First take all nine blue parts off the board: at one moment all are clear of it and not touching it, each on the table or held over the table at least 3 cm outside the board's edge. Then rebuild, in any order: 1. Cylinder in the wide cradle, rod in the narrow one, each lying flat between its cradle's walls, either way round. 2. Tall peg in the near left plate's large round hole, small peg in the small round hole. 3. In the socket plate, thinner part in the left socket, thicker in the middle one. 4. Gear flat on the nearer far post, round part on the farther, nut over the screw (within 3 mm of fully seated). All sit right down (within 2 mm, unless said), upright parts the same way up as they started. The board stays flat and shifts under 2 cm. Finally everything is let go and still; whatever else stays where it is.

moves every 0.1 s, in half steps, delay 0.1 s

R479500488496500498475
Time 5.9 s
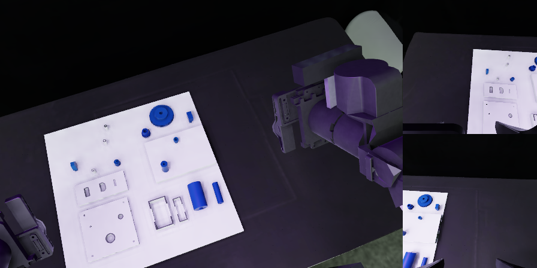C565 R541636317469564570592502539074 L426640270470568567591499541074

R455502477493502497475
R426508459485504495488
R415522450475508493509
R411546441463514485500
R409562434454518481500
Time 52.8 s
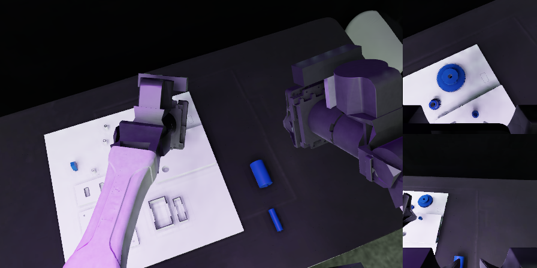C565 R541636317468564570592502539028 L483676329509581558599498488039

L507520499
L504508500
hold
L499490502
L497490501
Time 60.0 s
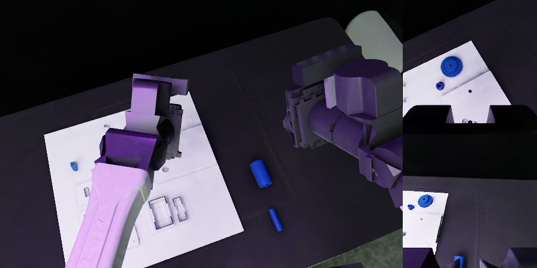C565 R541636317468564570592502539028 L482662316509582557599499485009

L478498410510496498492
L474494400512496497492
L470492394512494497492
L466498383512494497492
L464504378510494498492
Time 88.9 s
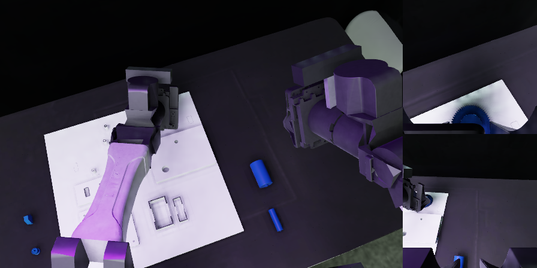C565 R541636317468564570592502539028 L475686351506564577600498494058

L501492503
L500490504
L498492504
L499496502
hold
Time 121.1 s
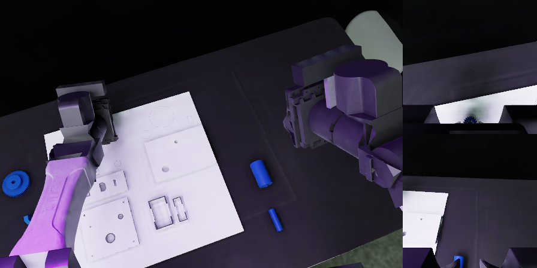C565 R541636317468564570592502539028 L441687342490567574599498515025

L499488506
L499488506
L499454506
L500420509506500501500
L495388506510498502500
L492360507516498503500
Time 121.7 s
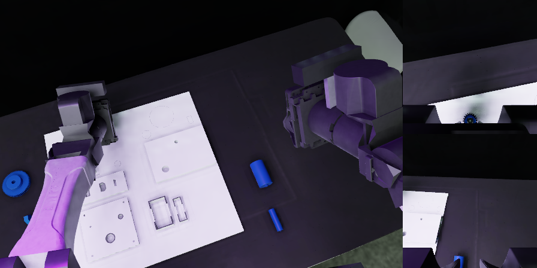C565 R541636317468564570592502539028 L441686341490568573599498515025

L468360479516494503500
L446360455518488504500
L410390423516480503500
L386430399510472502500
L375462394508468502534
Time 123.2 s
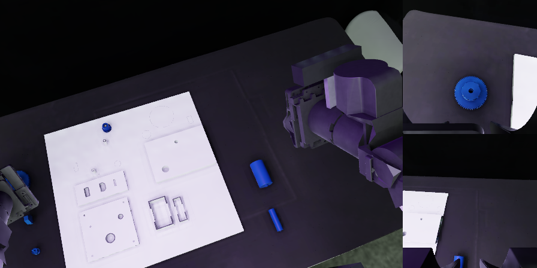C565 R541636317468564570592502539028 L397683296463571560584498554059

L489470519513502510500
L490470517511502510500
L491470514510502507500
L493472515510502507500
L493472515510502507500
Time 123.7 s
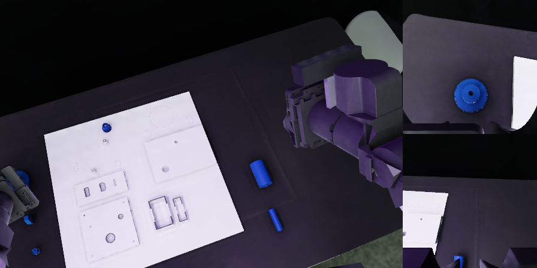C565 R541636317468564570592502539028 L397683296462569562584498554059

L494474513508502506500
L495478506506502505500
L498480504505502504500
L499484502
L500486500
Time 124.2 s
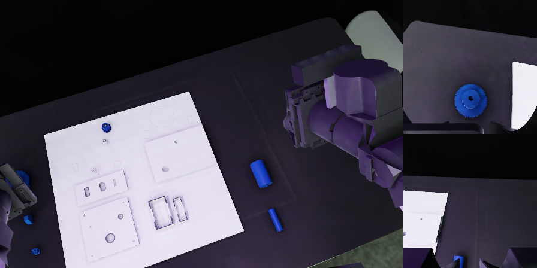C565 R541636317468564570592502539028 L396681298461566564585498553059

L500494500
hold
L502506496
L502506496
L502506496
L503504499
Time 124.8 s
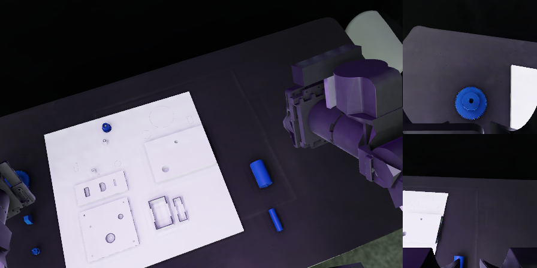C565 R541636317468564570592502539028 L395680298460564565585499553059

L503504499
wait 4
L491506520
L481510537
L475512550
L475516548
L484528534
L490532526495500497500
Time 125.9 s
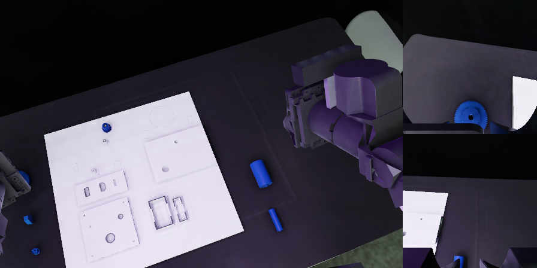C565 R541636317468564570592502539028 L392679305460563567585498553059

L494534522495500497500
L495534515495500497500
L498532514
L498530514
L498530514
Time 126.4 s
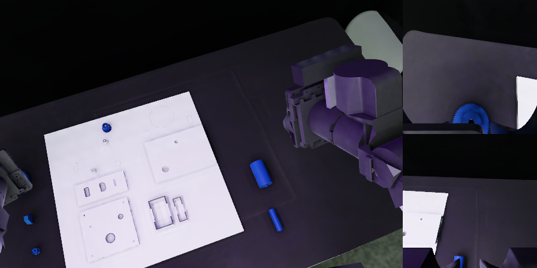C565 R541636317468564570592502539028 L391683306460565565585499553059

L497526516
L497520516
L497516516
L495514515
L498514514
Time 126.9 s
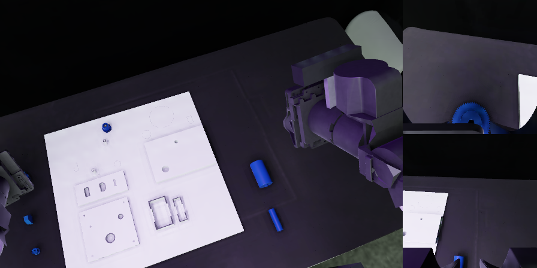C565 R541636317468564570592502539028 L391685306461565565585499553059

L498514514
L499512513
L497502512
L494492508
L496492505
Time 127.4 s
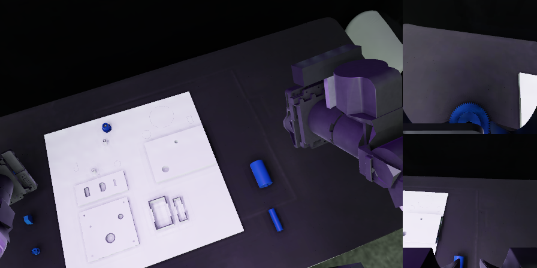C565 R541636317468564570592502539028 L391688308461566565585499552059

hold
hold
hold
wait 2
L501502498498500499460
L501502498498500499460
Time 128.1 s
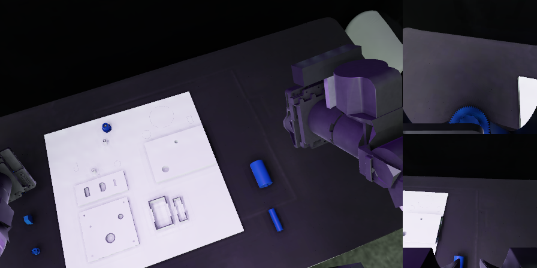C565 R541636317468564570592502539028 L391687308461565566585499552052

L501502498498500499460
L501502498498500499471
L502502496498500499472
L502502496498500499472
L501502498
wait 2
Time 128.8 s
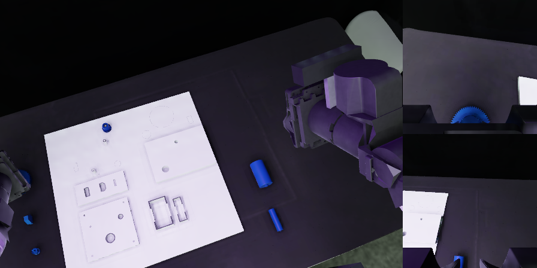C565 R541636317468564570592502539028 L391687308461565566585499552030

hold
L501472498
L500442500502500501490
L504430502
L505422503
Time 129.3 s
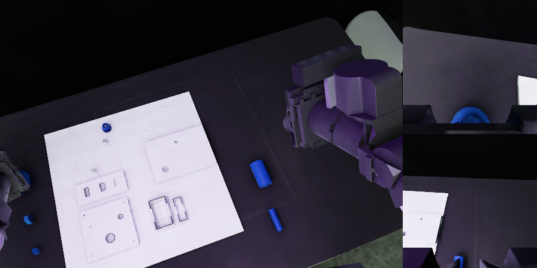C565 R541636317468564570592502539028 L391686308462566564585499552030

L531422514505506503490
L552424526505510503490
L591434547507520503490
L619444557507526503490
L632454563510530502490
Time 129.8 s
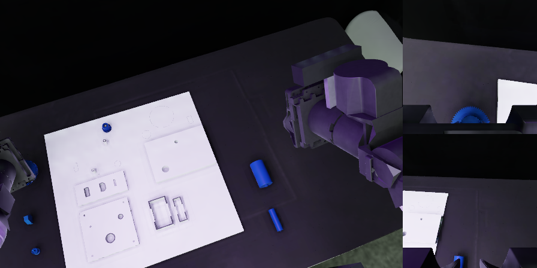C565 R541636317468564570592502539028 L400679313467567566589499546029

L631456565510532502490
L624456566512530503490
L620458569512530503490
L608470561510526502490
L597488552506522501490
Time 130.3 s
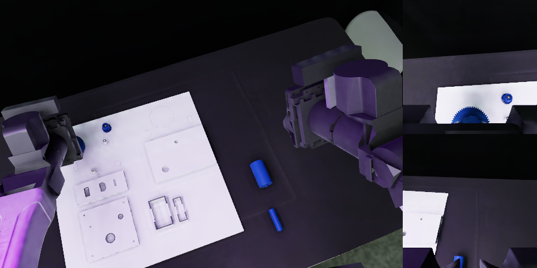C565 R541636317468564570592502539028 L427673327481564575597499525029

L570510535500514500490
L549518523498508499490
L525518514
L510512507
L502512505
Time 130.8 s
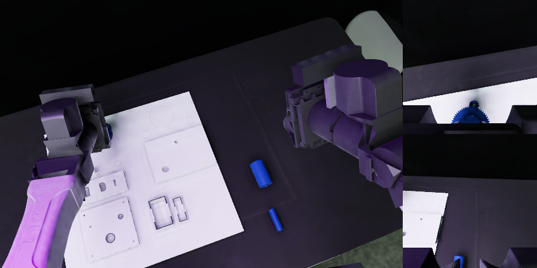C565 R541636317468564570592502539028 L440674333489563577599499516029

L502514505
L502514505
L502512505
L502508505
L502506505
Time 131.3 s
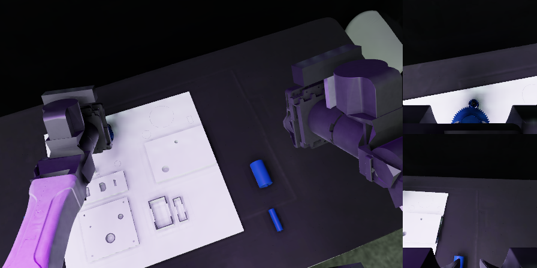C565 R541636317468564570592502539028 L440676333489564576599499516029

L502506505
L501506503
L502508501
L501508498
L500506500
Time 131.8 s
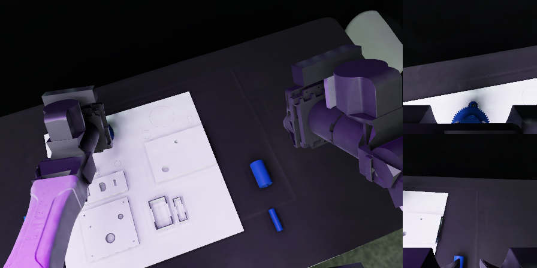C565 R541636317468564570592502539028 L440676334489562577599498516029

hold
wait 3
L501504498500502500490
L502510496497502501490
L504516495
L505518494496502500490
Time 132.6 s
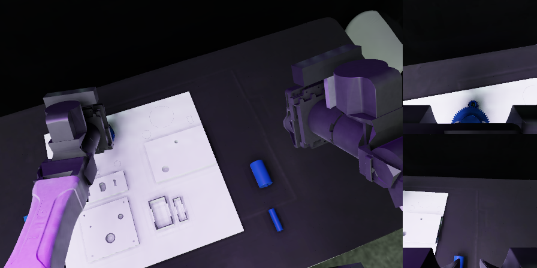C565 R541636317468564570592502539028 L440677334488563577599498516029

L504516495
L502510496
L501506498
hold
hold
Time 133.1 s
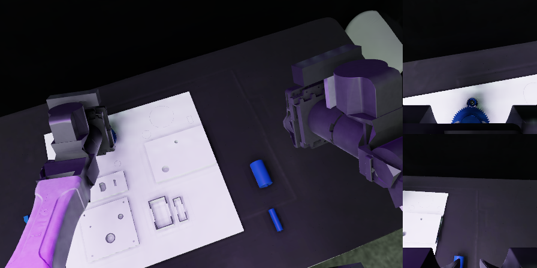C565 R541636317468564570592502539028 L441679333489564576599498516029

L501508498
L499514497496502500490
L501520498
L501520498
L500510500
L501506498
hold
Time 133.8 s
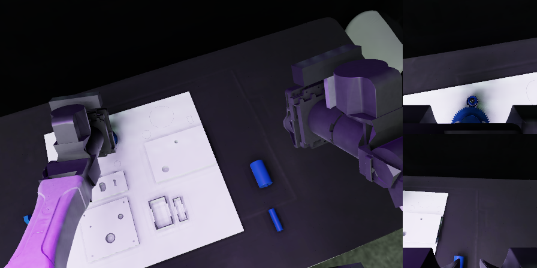C565 R541636317468564570592502539028 L441682333489565575599498516029

hold
L501508498
L501514498
L501514498
L501518498
L501518498
L501516498
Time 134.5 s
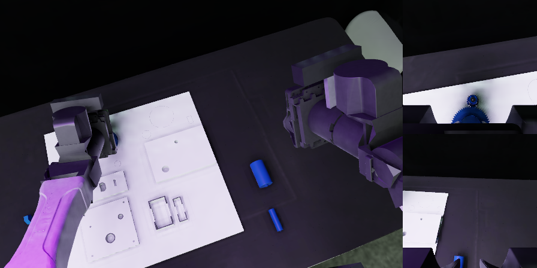C565 R541636317468564570592502539028 L441684333489565575599498516029

L501510498
L501506498
hold
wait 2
L501502498498502499515
L501504498498502499515
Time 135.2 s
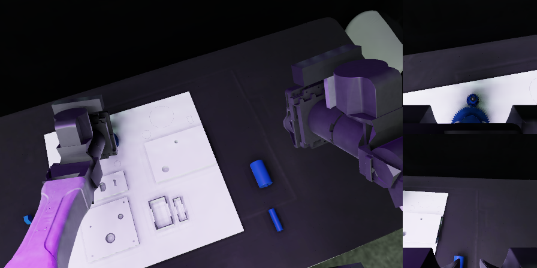C565 R541636317468564570592502539028 L441685333489565575599498516029

L501502498498502499515
hold
hold
hold
hold
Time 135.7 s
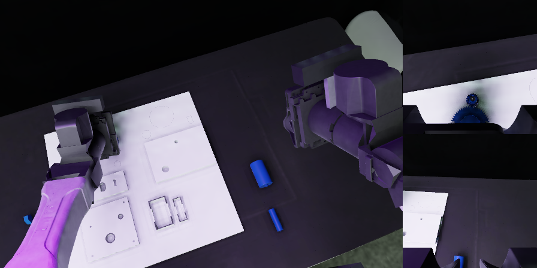C565 R541636317468564570592502539028 L441685333489565575599498516043

hold
L500468500
L500434500500500500500
L498402499506498501500
L496376500513498501500
L479372468513494501500
L467372443511490501500
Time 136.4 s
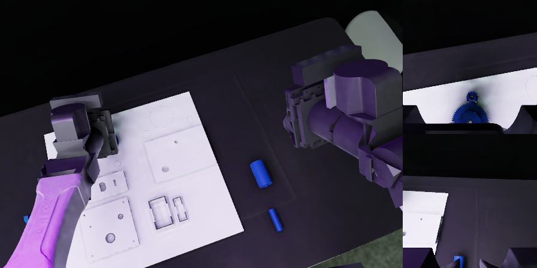C565 R541636317468564570592502539028 L441681331490568573599499515043

L449398406505482498500
L434438372495476496500
L429476354487470494495
L430494351482468492495
L436494353482466492500
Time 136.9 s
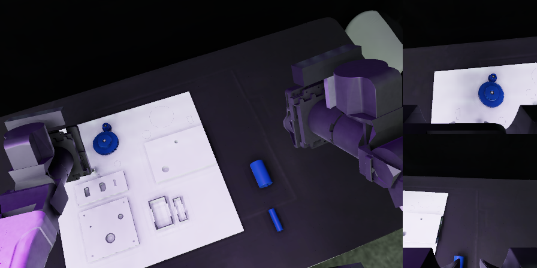C565 R541636317468564570592502539028 L431669311482570569596498526038

L437486356484464492500
L435488355485464493500
L434494353485466495500
L441512365485470495500
L450526380485476495500
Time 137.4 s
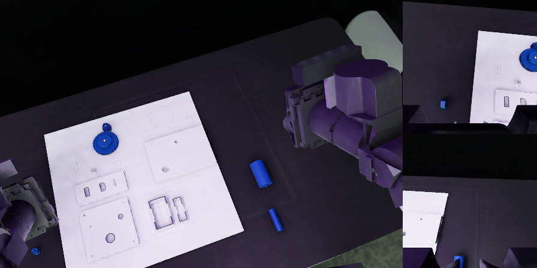C565 R541636317468564570592502539028 L417672282474580554589498546039

L469530415490484498500
L480528442496492500500
L490516473
L491504496508498506500
L490488513512498508500
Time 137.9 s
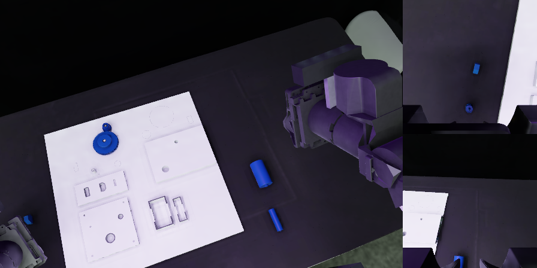C565 R541636317468564570592502539028 L413682265473587541583500555039

L487480518514500509500
L488478516512500508500
L491478514512500508500
L492480512510498507500
L492480512510498507500
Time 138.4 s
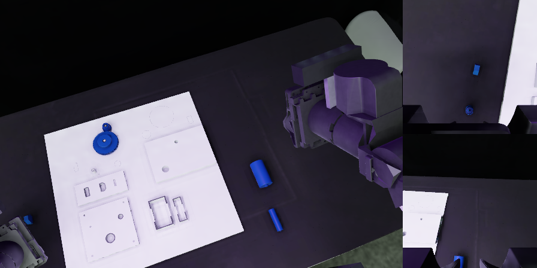C565 R541636317468564570592502539028 L412683266472586543584500555039

L494480508508498506500
L495482506507498503500
L497488503
L499496502
hold
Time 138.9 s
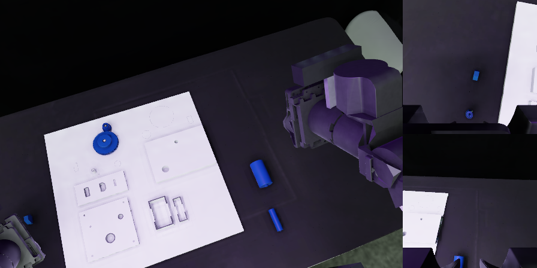C565 R541636317468564570592502539028 L411680267470583546584500555039

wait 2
L497504501
L496506505
L493510506
L492516507
L490526507
L490536507
L494542504
L496542500
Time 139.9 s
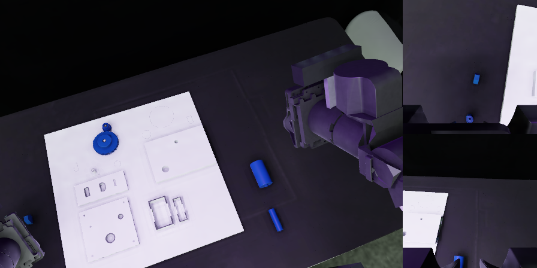C565 R541636317468564570592502539028 L410681269469582547583499555039

L496538498
L496534500
L495534502
L496534500
L496530500
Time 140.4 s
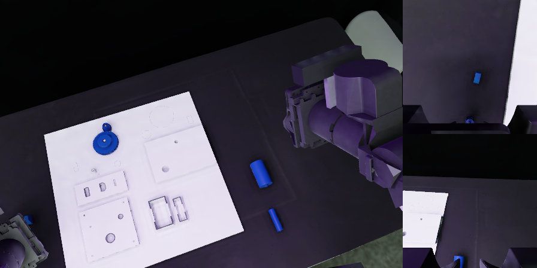C565 R541636317468564570592502539028 L410686269469583547583499555039

L498524499
L498518499
L499518497
L500518496
L500518496
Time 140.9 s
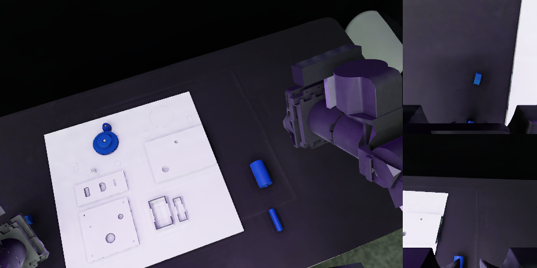C565 R541636317468564570592502539028 L410687269469582548583499555039

L500518496
L500512496
L501506498
hold
hold
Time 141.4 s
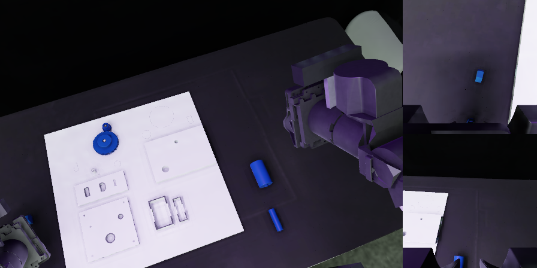C565 R541636317468564570592502539028 L410689268470584546583500556039

hold
L500498500500500500461
L500498500500500500461
L500500500500500500476
L500500500500500500491
L500500500500500500491
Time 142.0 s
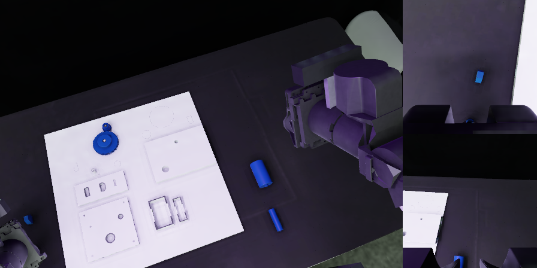C565 R541636317468564570592502539028 L410689269470583546583499556009

L500500500500500500491
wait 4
L502476501
L501452503
L508442512500504500492
L513430528504506502492
L537432568505516503492
L562438599505524503491
L580456627504532502492
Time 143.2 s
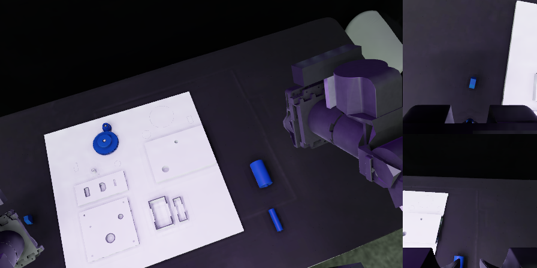C565 R541636317468564570592502539028 L412682274472583548586499552009

L584480632500534500492
L583500625496532500492
L581502619496532500491
L568496604497526501492
L558490589499520502492
